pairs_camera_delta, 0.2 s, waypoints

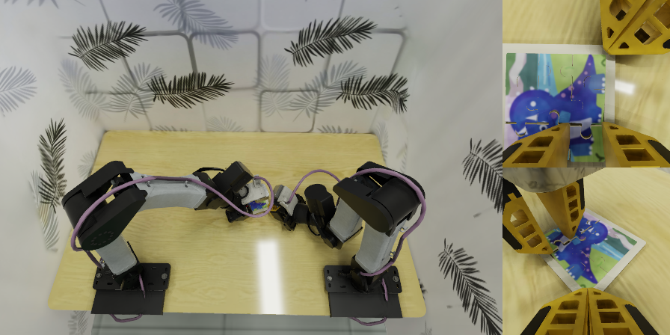R 62 121 903, -80 -10 60, 43 -79 44, 0. L -16 121 901, 41 30 86, 36 81 -46, 26. Camera 866, 0 -48 -88

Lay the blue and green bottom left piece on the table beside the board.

R: position x=+9 y=+17 z=+11 rotation rx=-3.6 ry=+3.2 rz=-1.2 | L: position x=+4 y=-11 z=-15 rotation rx=+1.1 ry=+0.7 rz=-1.0 grip=-4
